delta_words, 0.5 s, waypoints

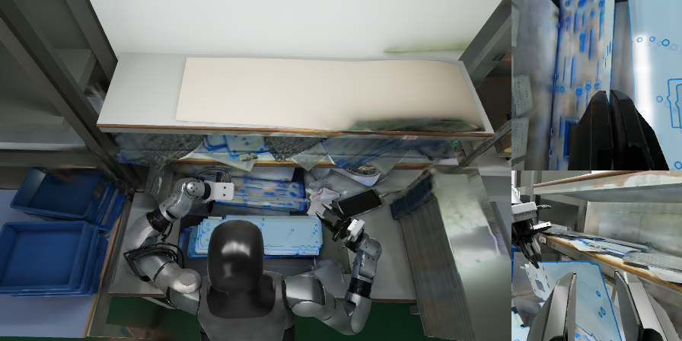R 200 807 326, -78 -31 55, 61 -14 78, 24. L -64 874 400, 64 74 21, -6 33 -94, 2. Camera 1084, 1 87 49, 100 -2 0

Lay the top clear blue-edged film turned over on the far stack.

R right 20 down 24 near 4 tipnear 15 cw 2 tipleft 4 open 1 L right 6 down 47 away 40 tipaway 15 ccw 5 tipleft 6 close 2
